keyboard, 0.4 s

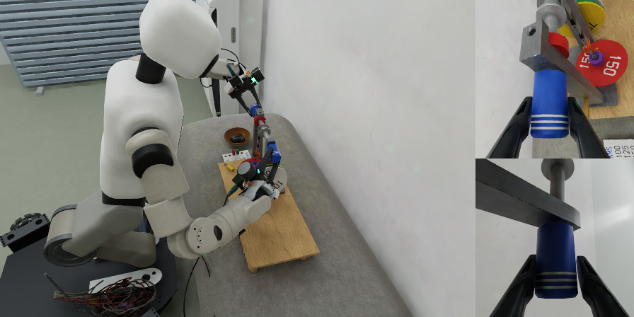R 98 569 664, 38 -36 86, -55 -83 -10, 32. L 56 566 879, 48 55 -68, -84 52 -17, 29. Camera 827, 0 66 75, 100 0 0

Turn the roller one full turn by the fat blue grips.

R> x32 L> s1 z17
